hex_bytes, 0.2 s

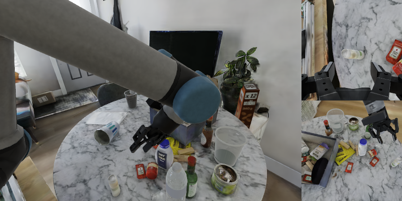R -53 363 363, -67 74 -9, 58 59 56, 56. Camera 551, -2 46 89, 100 5 0

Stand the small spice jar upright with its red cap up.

7AE9228B16648269D155F
